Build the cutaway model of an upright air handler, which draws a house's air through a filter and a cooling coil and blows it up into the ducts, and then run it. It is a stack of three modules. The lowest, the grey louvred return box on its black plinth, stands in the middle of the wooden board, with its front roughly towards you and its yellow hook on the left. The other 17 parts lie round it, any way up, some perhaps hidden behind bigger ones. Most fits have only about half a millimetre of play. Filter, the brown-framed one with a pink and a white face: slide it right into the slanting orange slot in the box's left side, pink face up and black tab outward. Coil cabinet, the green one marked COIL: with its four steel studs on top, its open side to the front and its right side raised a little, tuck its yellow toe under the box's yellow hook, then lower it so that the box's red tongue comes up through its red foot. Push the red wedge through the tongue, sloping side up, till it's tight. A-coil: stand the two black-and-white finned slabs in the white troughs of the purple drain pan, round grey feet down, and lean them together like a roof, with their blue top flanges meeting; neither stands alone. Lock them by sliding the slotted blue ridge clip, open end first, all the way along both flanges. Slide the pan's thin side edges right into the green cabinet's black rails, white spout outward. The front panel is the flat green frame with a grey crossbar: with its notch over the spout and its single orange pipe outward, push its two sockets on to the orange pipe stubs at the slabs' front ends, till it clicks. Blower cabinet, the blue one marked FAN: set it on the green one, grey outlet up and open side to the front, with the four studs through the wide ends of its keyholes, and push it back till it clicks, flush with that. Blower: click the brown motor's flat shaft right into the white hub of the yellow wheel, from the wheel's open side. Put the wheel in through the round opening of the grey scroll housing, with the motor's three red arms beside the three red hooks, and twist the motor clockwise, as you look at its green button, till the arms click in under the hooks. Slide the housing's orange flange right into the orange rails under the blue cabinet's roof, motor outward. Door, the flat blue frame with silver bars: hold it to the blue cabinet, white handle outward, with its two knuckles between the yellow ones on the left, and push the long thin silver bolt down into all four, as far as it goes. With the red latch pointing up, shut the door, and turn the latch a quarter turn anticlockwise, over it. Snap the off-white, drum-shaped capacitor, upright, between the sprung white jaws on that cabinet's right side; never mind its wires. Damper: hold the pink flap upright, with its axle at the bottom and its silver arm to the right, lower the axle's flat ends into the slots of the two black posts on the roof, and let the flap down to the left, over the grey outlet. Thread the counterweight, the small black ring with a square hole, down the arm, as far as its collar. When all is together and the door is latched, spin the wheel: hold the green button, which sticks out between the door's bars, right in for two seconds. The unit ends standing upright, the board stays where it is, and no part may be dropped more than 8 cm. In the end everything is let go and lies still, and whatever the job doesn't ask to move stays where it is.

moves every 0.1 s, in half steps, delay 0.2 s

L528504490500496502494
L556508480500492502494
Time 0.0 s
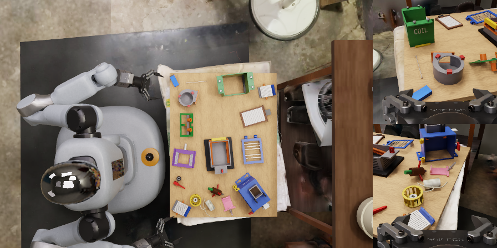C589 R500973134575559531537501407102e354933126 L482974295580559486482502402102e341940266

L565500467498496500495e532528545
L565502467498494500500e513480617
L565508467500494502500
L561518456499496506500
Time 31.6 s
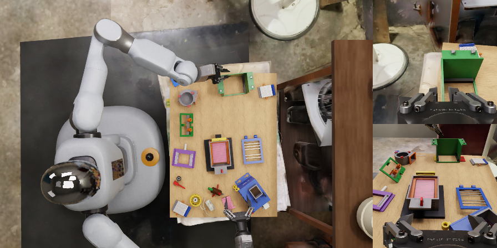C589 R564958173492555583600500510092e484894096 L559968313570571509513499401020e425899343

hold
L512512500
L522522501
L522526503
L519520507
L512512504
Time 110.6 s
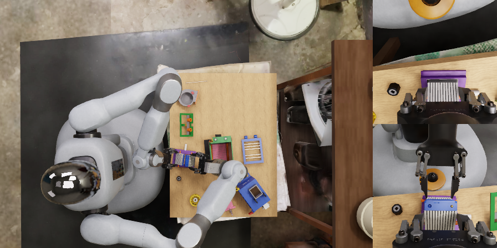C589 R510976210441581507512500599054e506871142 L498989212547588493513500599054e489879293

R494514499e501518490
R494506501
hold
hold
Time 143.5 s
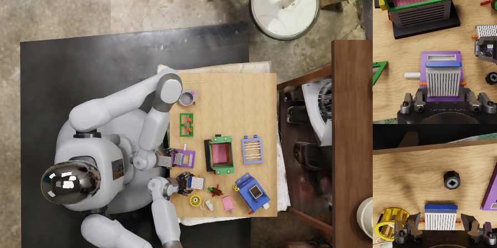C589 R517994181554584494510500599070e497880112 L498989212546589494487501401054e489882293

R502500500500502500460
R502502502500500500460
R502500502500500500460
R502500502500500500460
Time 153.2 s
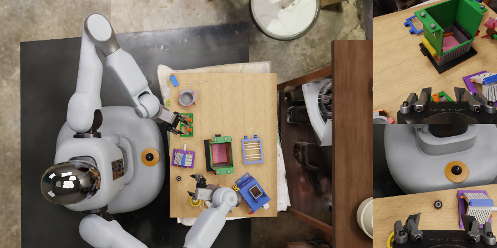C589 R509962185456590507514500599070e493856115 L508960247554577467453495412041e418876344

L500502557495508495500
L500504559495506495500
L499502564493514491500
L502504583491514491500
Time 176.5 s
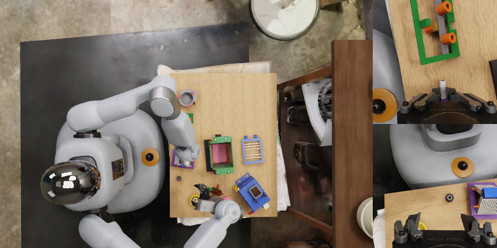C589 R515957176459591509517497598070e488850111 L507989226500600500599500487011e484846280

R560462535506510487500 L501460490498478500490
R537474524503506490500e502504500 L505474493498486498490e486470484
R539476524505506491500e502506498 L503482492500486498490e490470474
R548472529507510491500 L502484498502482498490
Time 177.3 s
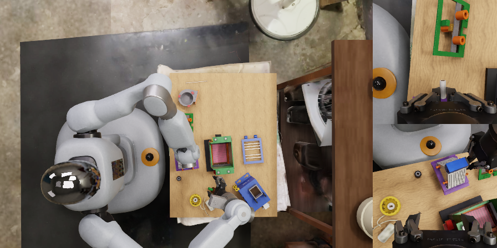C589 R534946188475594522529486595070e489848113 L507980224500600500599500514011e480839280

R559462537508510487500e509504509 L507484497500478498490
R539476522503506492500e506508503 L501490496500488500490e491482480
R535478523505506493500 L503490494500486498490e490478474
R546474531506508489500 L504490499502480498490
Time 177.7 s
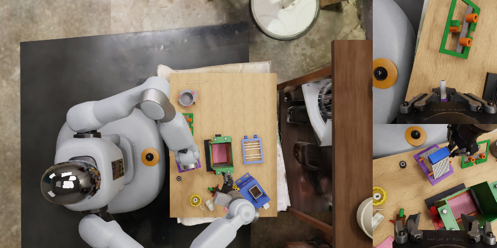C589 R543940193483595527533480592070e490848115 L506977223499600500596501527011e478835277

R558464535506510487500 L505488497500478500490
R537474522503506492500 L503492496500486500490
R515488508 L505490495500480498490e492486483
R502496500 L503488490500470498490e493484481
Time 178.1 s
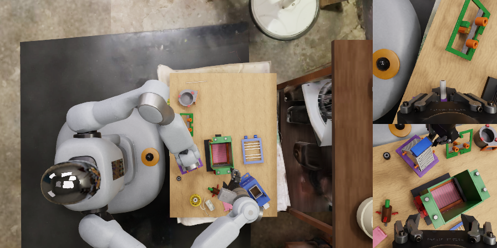C589 R551935199490595531537475589070e491848118 L506976222499600500592501540011e477833274

L505488493500466498490
L503492492500464498490
L505492493502464498490
L503492494502466498490e501502504
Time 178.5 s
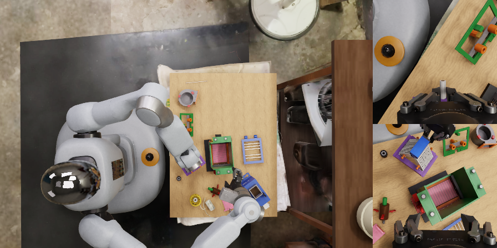C589 R552935199491595531537474589070e491848118 L506974221499600500580501560011e476831272

L507490493500466498490e503510521
L500490486498464500490
L504492484498464498490
L507492491500464498490e505512519
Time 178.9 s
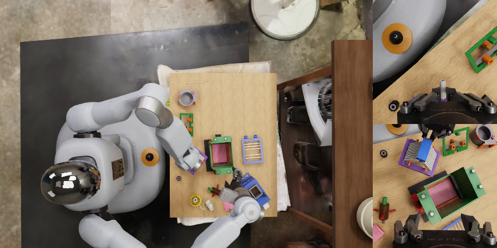C589 R552934199491595531537474589070e491848118 L505973220498600500561501579011e476830272

L507496495502464498490e513526536
L503498482496464499490
L501500482498466500490
L503502490500464498490e514528526
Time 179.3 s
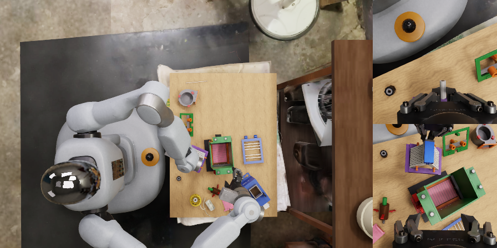C589 R552934199491595531537474589070e491848118 L505973218499600501537500593011e477833274

L507506491500464498490e522544542
L499510482496464501490
L505514482498464500490
L512514490500466498490e523548526
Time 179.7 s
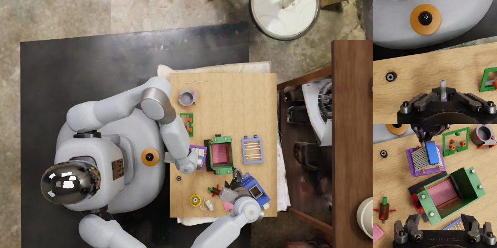C589 R552934199491595531537474589070e491848118 L505974216498600500510500599011e480838278

L511510496500480498490e521554537
L510504489498492500490
L515498492
L519498497e509530522
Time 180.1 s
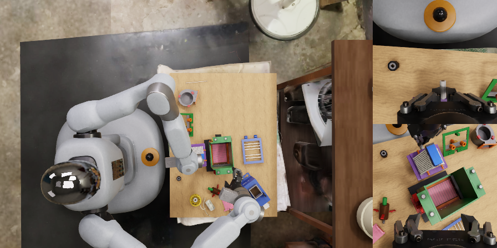C589 R552934199491595531537474589070e491848118 L506977215498600500491500600011e483845282

L514498498e510538530
L513500492
L517498492
L514498498
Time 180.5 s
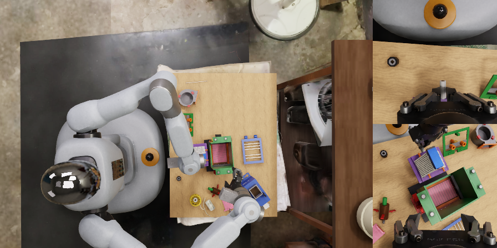C589 R552934199491595531537474589070e491848118 L508977215499600501491499600011e484850285

L508498497e502518514
L505498497e502518514
L503496494
L505496497
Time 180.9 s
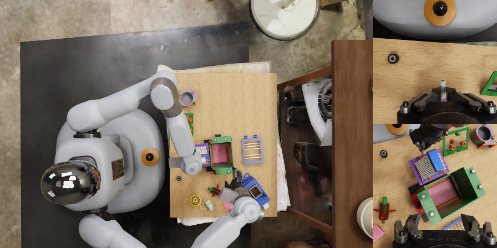C589 R552934199491595531537474589070e491848118 L509977215499600501491499600011e485852286

L506496499
L505496497
L505496497
L505496497
L504496499
L504496499
L504498499
L504498499
L504498499
L504498499
L504498499
L506496499499500496490
L512498500
L512498502e504522515
L514500500e506530517
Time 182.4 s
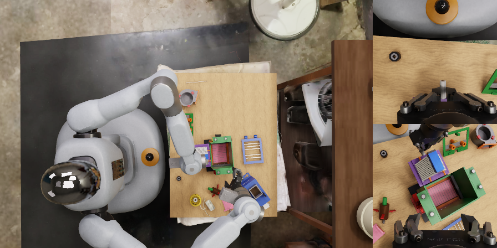C589 R552934199491595531537474589070e491848118 L511977215500600500491500600011e485854287

L510502497
L510500499
L512500502
L512500502e503520508
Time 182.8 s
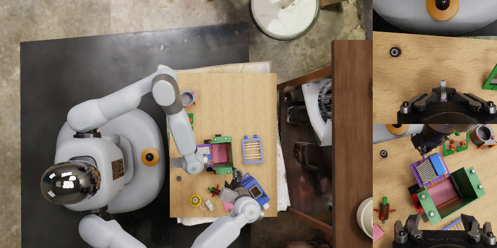C589 R552934199491595531537474589070e491848118 L513977215501600500491500600011e486857289

L510500501e504524511
L506500499
hold
hold
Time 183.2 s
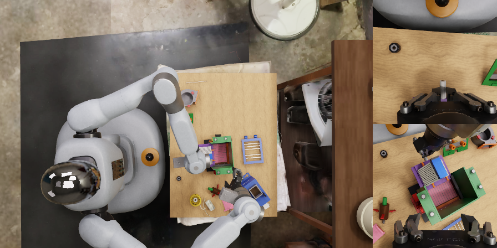C589 R552934199491595531537474589070e491848118 L515976215501600500491500600011e486860290

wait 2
L516500502
L534500503
L546500505
L546500505e510530497
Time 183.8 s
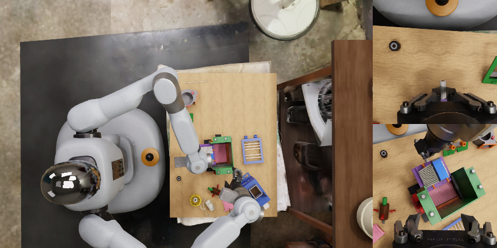C589 R552934199491595531537474589070e491848118 L518976215500600500491500600011e486861290

L544502504e510536499
L538502502
L528500500
L524500501
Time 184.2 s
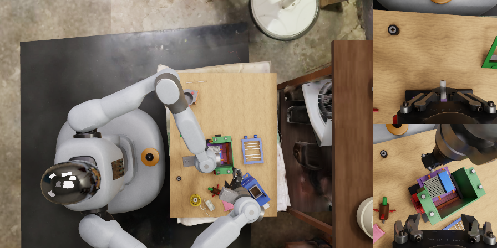C589 R552934199491595531537474589070e491848118 L526976216501600500491500600011e488865290

L520500501
L518500501502500502490e507518497
L514502500e505518497
L512502500
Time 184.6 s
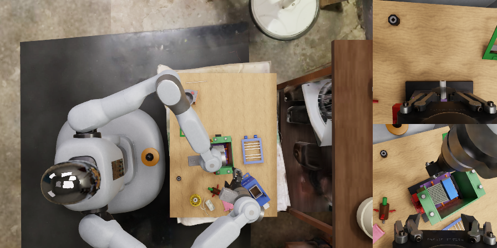C589 R552934199491595531537474589070e491848118 L531976217500600500491500600011e488866289

L510500499
L510500499
L510500499
L508502499
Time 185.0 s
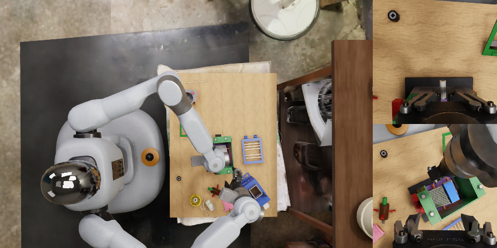C589 R552934199491595531537474589070e491848118 L533976217500600500491500600011e489868288

L504502499
hold
hold
hold
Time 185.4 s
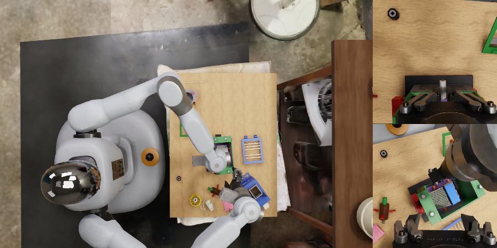C589 R552934199491595531537474589070e491848118 L534976217499600500491500600011e489868288

hold
L504500501500498498514
L502500500500498498513
L502500500500500500511
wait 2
L494502497
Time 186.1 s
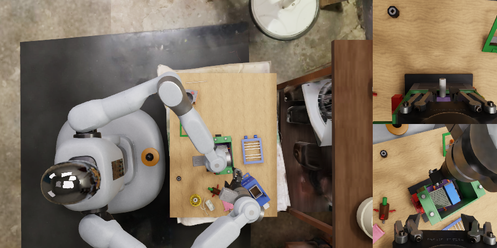C589 R552934199491595531537474589070e491848118 L535976217500600501490499600022e489868288

L494502497
L496478499
L496454499
L501434508
L501430520
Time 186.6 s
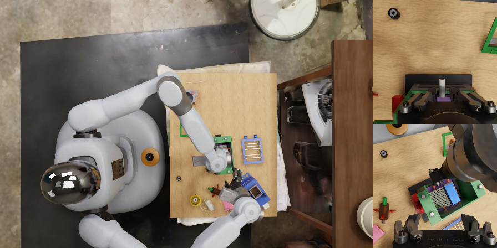C589 R552934199491595531537474589070e491848118 L534974217499600501490499600023e489867288

L500434524
L500438530
L499438536
L499440536
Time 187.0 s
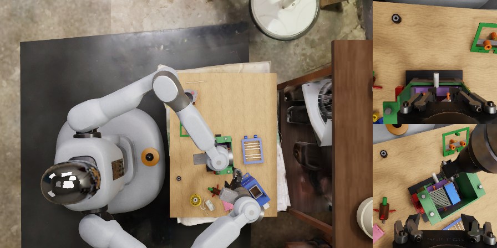C589 R552934199491595531537474589070e491848118 L535961221499600500490500600023e485860292

R482514514508508497460 L498442538e469450522
R464528527515516496460 L498444544e465446521
R450534527514514498461 L501448551
R447538531514514498480e481528449 L500464557
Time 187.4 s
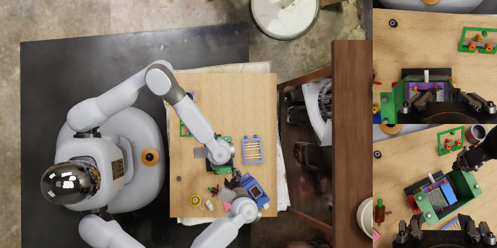C589 R551936202495593536541470586050e490848115 L534948228499600500491500600023e480853297

R445540532516516498491e480536446 L499476561
R442538534516516498500 L497484560e466474527
R440538534516516498500 L495492534e476470509
R440540536517516496500 L496498516
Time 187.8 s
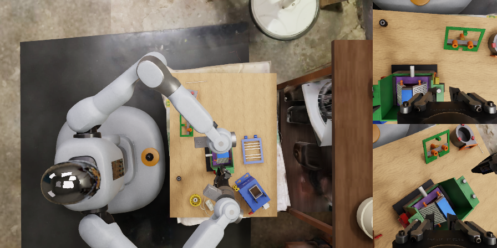C589 R542942208503589546551459576021e485853105 L535941239500600500491500600023e474848302

R441544530514514498500 L495502503
R439544531514514500500e489546468 L496502501
R441544532516518498500e490552470 L498502502e493480491
R440538536518516499500 L498504502e494478489
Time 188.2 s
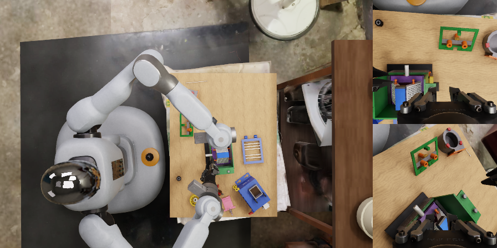C589 R533949215512582556558449563021e482859098 L535940242500600500490500600023e472845303

R436540535516514498500 L497502504
R439544533516516498500 L497502504
R437546531516514500500
R437546531516516500500 L496502501
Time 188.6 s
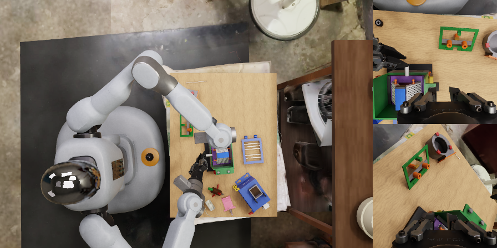C589 R524955222524574563564439547021e481868094 L535940242500600500490500600023e471842302

R437546533516518500500 L498502500
R433546533514514502500e515574508 L498504500e495486493
R432546535516514502500e518582517 L498504502e495486491
R438540537518516499500 L497502506
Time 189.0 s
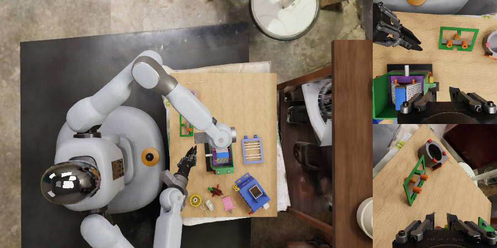C589 R515963228534565568567432530021e483878094 L535940241500600500491500600023e471842302

R437544533514514500500 L496502501
R452532523508506503500 L496502499
R463524521508504503500 L496502499
R475516519510508499500
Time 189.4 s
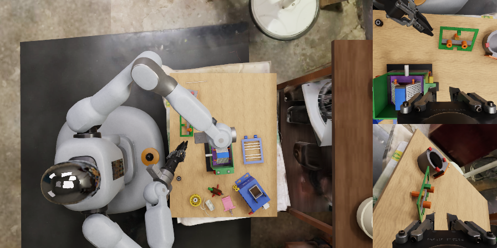C589 R505970234543557570568429516021e486894098 L535940242500600500491500600023e471840301

R469522518508508501500e516538531 L498502502
R473518516506506501500e518526531
R476518513504502501500
R483518508502502500500
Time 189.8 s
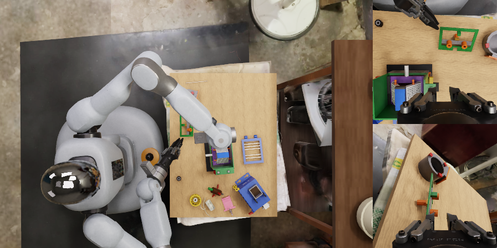C589 R501972238548552571569427507021e488902102 L535940242500600500491500600023e471840300

R487514506502504500500
R489510506e515506524
R489510508504502501500e520500527
R491508509502502498500
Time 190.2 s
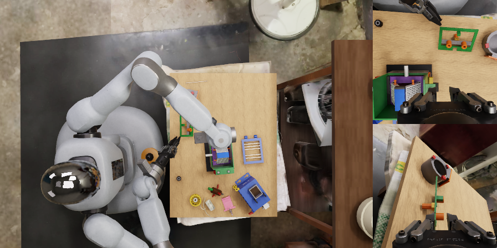C589 R498974239550550571569427503021e489906106 L535940242500600500491500600023e471840300

R489512504
R492508503
R498504502e508494511
Re510494512
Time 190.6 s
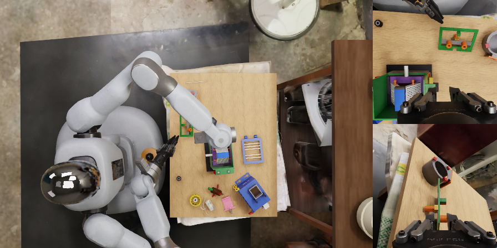C589 R496975240551549571568427501021e491907109 L534940242500600500491500600023e471840300

hold
hold
hold
hold
